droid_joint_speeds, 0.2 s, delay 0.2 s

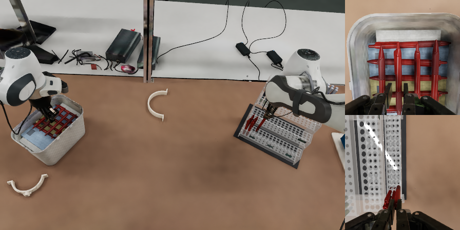R joints -3 14 5 -111 -2 126 125, 609 -503 216, 0 -1 -100, -85 52 -1, 8. L joints 2 24 -17 -108 9 128 15, 614 397 151, -2 0 -100, -55 -83 1, 22. Camera -10 -6 1097, 57 -9 -82, -3 -100 9

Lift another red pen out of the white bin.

[0.00, 0.00, 0.00, 0.00, 0.00, 0.00, 0.00, 1.00, 0.00, 0.00, 0.00, 0.00, 0.00, 0.00, 0.00, 0.75]
